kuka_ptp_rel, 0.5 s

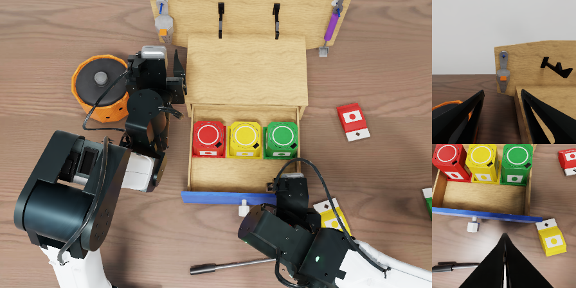R joints 62 72 32 -29 26 52, 186 -70 77, 54 7 -84, 7 -100 -3, 0. L joints -17 113 39 68 -15 -2, 477 159 153, 99 -2 -10, -2 -100 1, 61. Camera 11 34 915, 35 2 -94, 1 -100 -2

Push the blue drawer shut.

R: PTP_REL {A1 -4.53, A2 6.97, A3 1.47, A4 7.36, A5 -0.38, A6 -2.89}
R: GRIP(0.5)
L: PTP_REL {A1 -0.07, A2 0.01, A3 0.04, A4 0.09, A5 -0.12, A6 0.02}
L: GRIP(61.8)
